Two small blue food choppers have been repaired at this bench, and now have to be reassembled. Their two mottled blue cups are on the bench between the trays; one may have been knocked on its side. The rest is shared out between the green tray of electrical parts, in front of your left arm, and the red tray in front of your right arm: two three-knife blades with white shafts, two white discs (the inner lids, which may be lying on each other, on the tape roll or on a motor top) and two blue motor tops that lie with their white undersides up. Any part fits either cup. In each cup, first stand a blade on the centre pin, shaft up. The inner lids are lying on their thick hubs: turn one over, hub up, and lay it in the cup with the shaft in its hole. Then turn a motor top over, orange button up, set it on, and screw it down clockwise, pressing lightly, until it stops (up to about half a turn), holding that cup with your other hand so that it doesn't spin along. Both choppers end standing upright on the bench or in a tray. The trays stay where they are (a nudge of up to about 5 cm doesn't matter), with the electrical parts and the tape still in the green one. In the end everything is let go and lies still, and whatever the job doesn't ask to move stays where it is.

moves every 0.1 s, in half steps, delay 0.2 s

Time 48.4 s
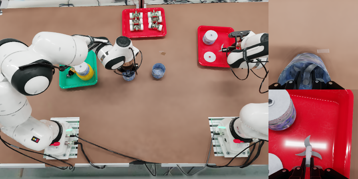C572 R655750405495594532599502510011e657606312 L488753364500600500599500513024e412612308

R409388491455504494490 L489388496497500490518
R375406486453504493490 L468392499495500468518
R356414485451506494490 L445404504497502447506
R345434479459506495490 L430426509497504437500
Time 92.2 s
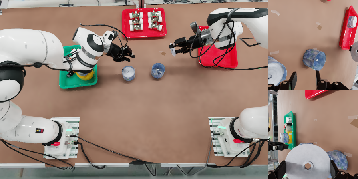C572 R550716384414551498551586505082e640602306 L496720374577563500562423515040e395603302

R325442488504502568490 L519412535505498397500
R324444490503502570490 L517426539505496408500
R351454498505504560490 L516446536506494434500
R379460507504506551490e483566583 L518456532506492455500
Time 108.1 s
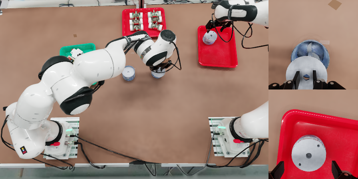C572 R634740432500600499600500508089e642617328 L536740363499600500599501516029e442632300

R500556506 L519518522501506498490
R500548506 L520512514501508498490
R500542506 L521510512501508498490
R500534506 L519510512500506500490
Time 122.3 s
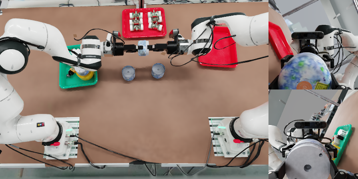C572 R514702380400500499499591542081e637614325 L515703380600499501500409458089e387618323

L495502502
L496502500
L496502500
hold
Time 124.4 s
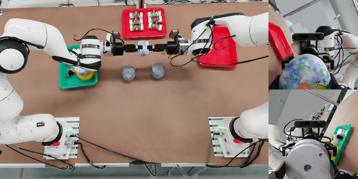C572 R514703380400500499500591542081e637614325 L514703380600499501500409458088e386618324

R500496500500500500505
R501496503 L500494500
R501496503 L500494500
R501496503 L500494500
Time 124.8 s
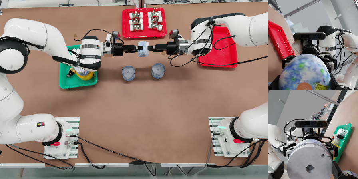C572 R514703380400500499500591542089e637614324 L514704380600500502501409458088e386618323

R501498503 L500494500
L500494500
L500496500
hold
R510500502
R518500503
R548500503 L498502495499500504490
R578502502 L497506492496500509490
R587504501 L484522479488500532490
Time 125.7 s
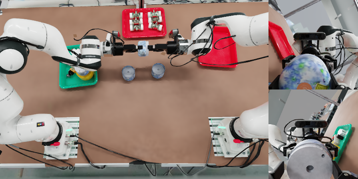C572 R514702380400500499500590543089e638613324 L514703380600500502501409458088e387617322

R584508494 L473536470479498554490
R559512486 L460544453470494578490
R536516479498494495500 L452548436465492596490
R513528477507488492500 L449544431469490597490
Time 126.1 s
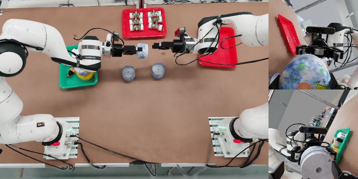C572 R524700383400498502499590543089e640611322 L511711377598522502521407470088e390612316

R508530479507488492500 L458528447481490576490
R500540483514484491500 L460528454485488567490
R500536489512488492500 L465528469488490553490
R479564492535474488500 L463538473485488554490
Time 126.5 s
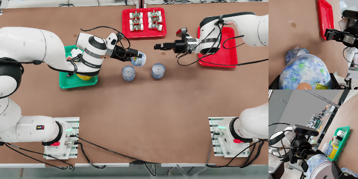C572 R524701380400500498499589546089e640611321 L505716368578562501562423487088e396603301

R480562497530478488500 L467536481489486551490
R461588500548466486500 L470536478488486553490
R468580505536474490500 L473532477491484552490
R455606504553460490500 L472532472492484555490
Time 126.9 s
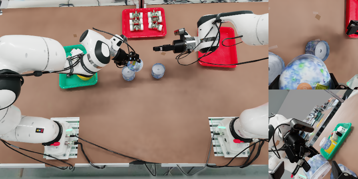C572 R522705378401506487497581559089e639613323 L500723363557582500582443499088e399601295

R467592509539470494500 L471530474495484552490
R456612509554456493500 L466536466492482559490
R468594511540468496500 L467530474495484552490
R456612509554454499500 L470528478496484554490
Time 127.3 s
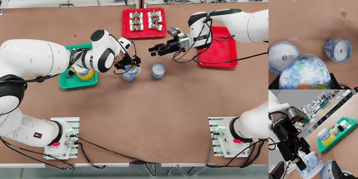C572 R517713376405514472488565575089e635619329 L495728358532595501594468511088e402601292

R444630506566442502500 L470530482498484555490
R434650505574426507500 L479524492499490542490
R423660505576416514500 L492522503500496528490
R424660507567416520500 L501522515499500515490
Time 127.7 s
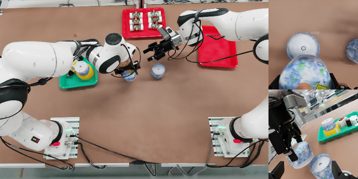C572 R510724375415526454466539585089e627630336 L490731351507600500597493522088e405601291

R431660512560420523500 L500522523500502511490
R452638518544440519500 L500520523499504508490
R472618522531456514500 L502518522499506508490
R495590524516476508500 L504516519499506508490
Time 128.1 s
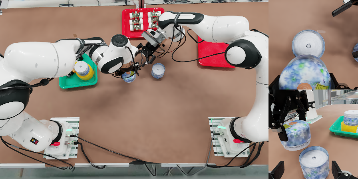C572 R498738372436538433430508571089e614649342 L489731351503600500597497525088e406601291

R510566523509486504500 L506514517500506506490
R520554521506494500500 L508512512
R522548515505496498500 L507508505
R522548509503496497500
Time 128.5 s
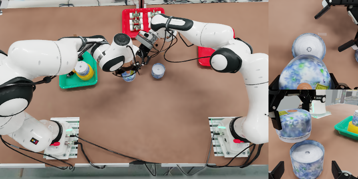C572 R494743374440539430424500565089e608662343 L490733353500600500597500522088e408603293

R521550506503496497500 L498496499
R518544505 L496492499
R509532504 L494492498
R505516504 L494494498
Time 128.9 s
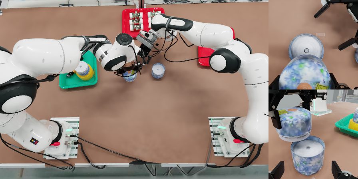C572 R497747374442541430423500564089e608664343 L491734354500600499598500522088e409604295

R501502503 L494494498
R499492502 L494494498
R498490499 L494494498
R499492497 L494494498
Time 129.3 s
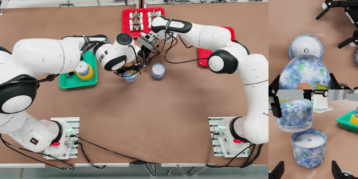C572 R497751375442541430423500564089e608667343 L491734354500600499598500522088e409604295

R500494496 L494496498
R500496496 L495500496
R501496496 L495502496
R503498497 L495504496
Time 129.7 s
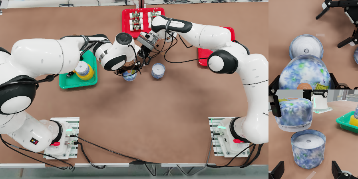C572 R497750375442540429423499564089e608667343 L490733354500600500598500522088e408603294

hold
hold
hold
L503500503
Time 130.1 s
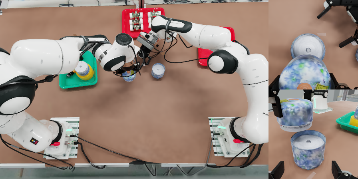C572 R497750375442540429423499563089e608667343 L489734353499600500598501522088e408603294

L503500503
hold
hold
hold
hold
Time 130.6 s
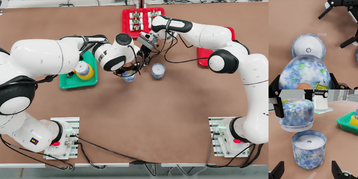C572 R497749375442540429423500563089e608666343 L489734353499600500598501522088e408603294

R497502503
R497502503
R497502503
R497502503
hold
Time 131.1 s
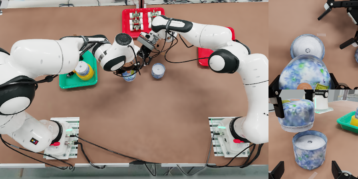C572 R497749375442540429423500563089e608666343 L490733353500600500598500522088e408603294

hold
L498506512
L495512524
L492522544
L490530560
L494532560
L501530552
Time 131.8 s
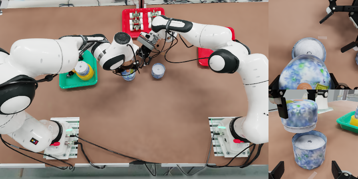C572 R497749375442541429423500564089e608666343 L487734357500600501597500524088e408604295

L510524536
L515518523498506499490
L516512515498506499490
L515510512498506499490
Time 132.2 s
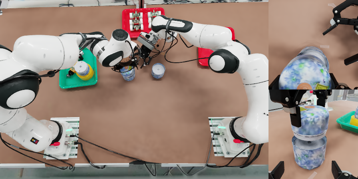C572 R497749375442541429423500564089e608666343 L486737362500600501597500525088e409605298

L513508511498506499490
L511508511498506499490
L510508508
L506508507
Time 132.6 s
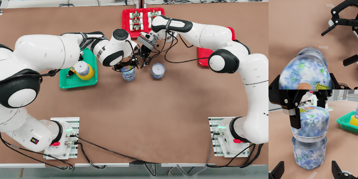C572 R497749375442541429423500564089e608666343 L487737363500600501597500523088e409606299

L503506503
hold
hold
L498496495
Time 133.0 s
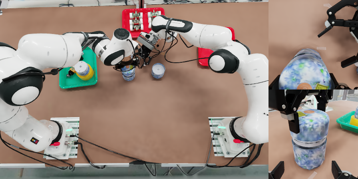C572 R497750375442540430423500564089e608666343 L488739364500600500598500522088e410607301

L498494495
L498496495
L497496497
L495496496
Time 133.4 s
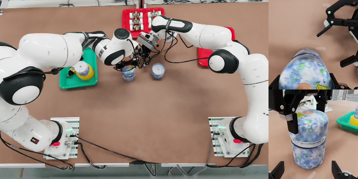C572 R497750375442540430423500564089e608666343 L488739364501600500598499522088e410607301

L494496498
L496496499
L496496499
L498494499
L498494499
L498498499
L498500499
L499506497
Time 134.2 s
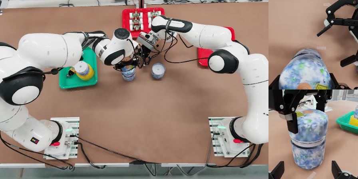C572 R497750375442540430423500564089e608666343 L488738364500600500598500522088e410607301

L499510497
L499514497
L499516497
L499520497
L499524497
L499526497
L501528498
L502530501
L504532501
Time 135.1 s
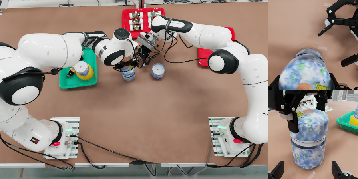C572 R497750375442540430423500564089e608666343 L487739363500600500598500521088e410607301

L506532502
L506530502
L507526505
L507524505
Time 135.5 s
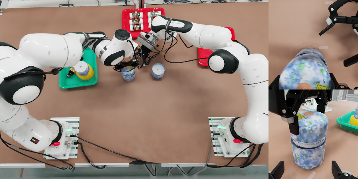C572 R497750375442540430423500564089e608666343 L487740363499600499598501521088e410607301

L507522505
L507522505
L507522505
L505520504
L503516503
